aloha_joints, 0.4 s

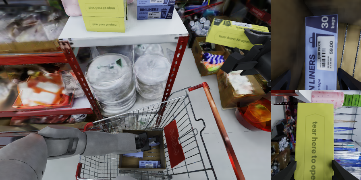R joints -86 -65 90 133 2 -39 -2, 560 -79 39, 87 49 -1, 1 0 100, 46. L joints 25 36 -83 -76 31 27 -11, 429 111 -728, 42 -21 -88, -81 -53 -26, 71. Torso joints -311. Base. Head 21 53. Camera 134 79 254, 56 22 -80, 36 -93 -1
[0.431, 0.628, -1.446, -1.327, 0.545, 0.469, -0.187, 0.79, -1.499, -1.143, 1.566, 2.329, 0.041, -0.676, -0.028, 0.51, -0.311, 0.000, 0.000, 0.000, 0.370, 0.917]

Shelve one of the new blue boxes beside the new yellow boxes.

[0.424, 0.590, -1.456, -1.247, 0.536, 0.425, -0.176, 0.77, -1.499, -1.143, 1.566, 2.329, 0.041, -0.676, -0.028, 0.32, -0.311, 0.000, 0.000, 0.001, 0.369, 0.917]
